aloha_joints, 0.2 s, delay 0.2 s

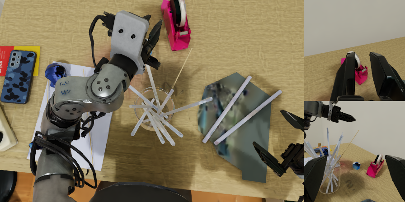R joints 36 -75 -25 -9 87 -34 68, 212 -226 270, 57 81 10, 81 -58 8, 78. L joints -73 31 -10 -18 -89 62 58, 384 28 309, 91 -36 -19, -36 -93 5, 19. Camera 149 19 701, 20 -1 -98, 12 -99 4
[-1.281, 0.534, -0.170, -0.311, -1.549, 1.084, 1.007, 0.23, 0.633, -1.315, -0.433, -0.152, 1.527, -0.594, 1.187, 0.95]

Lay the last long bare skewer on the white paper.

[-1.253, 0.470, -0.199, -0.423, -1.559, 1.053, 1.074, 0.25, 0.633, -1.315, -0.433, -0.152, 1.527, -0.594, 1.187, 0.96]
